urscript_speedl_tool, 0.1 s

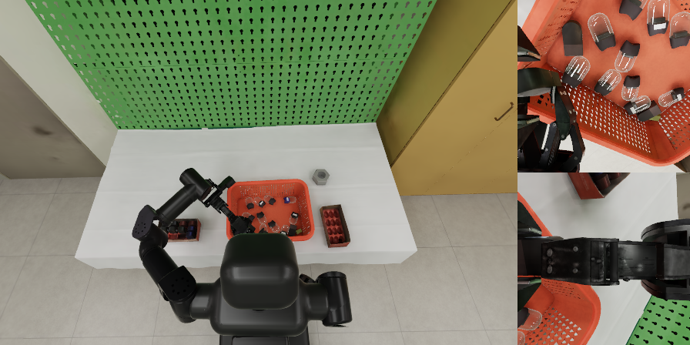R -140 1234 477, -50 55 66, 70 -19 69, 38. L -162 1207 496, 52 81 -29, 49 -56 -67, 53. Camera 1403, -2 85 53, 100 2 0

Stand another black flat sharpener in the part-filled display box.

speedl(in_tool([-0.002, 0.005, 0.002, 0.00, 0.00, 0.00]), a=5) # right
rq_move(255) # right
speedl(in_tool([-0.002, 0.003, 0.003, 0.00, 0.00, 0.00]), a=5) # left
rq_move(122) # left
